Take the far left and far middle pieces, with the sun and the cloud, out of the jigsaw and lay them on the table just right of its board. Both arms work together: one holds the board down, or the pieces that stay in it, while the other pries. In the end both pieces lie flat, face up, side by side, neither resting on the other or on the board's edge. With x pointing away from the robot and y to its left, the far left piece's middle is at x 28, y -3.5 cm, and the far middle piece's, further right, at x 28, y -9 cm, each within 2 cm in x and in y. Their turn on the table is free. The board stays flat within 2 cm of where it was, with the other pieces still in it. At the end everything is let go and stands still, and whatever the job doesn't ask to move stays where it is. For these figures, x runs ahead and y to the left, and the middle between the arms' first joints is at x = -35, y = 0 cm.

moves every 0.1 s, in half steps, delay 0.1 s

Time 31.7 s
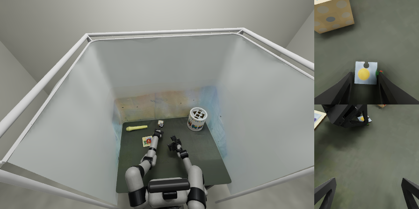C547 R536801391460562567585499552089e575774276 L510814427527582551588501452036e482747323

hold
L500494498
L500486498
L498474502
L495462508
R470500496 L478456505504510500500
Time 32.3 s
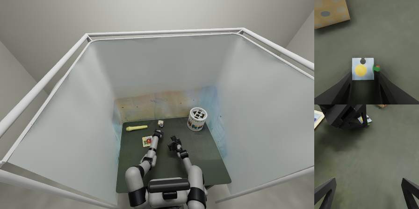C547 R536801391460562567585499552089e574774277 L510814424528584547588498452036e479749321

R440498494500498500500 L462450504506522500500
R426500491498496502500 L444456500508524503500
R438502496498498500500 L434468496506524502478
R436506496e481500521 L440468496506526500478
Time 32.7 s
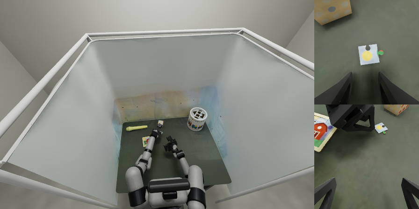C547 R523800390457561567584499554089e571774279 L502810420536584541579497438025e469752319

R432506494498496500500e481500521 L442468498508524501489
R434506496 L446466498510526503500
R432506498 L450468497508528501500
R432508496498498500500 L450470497508526501500
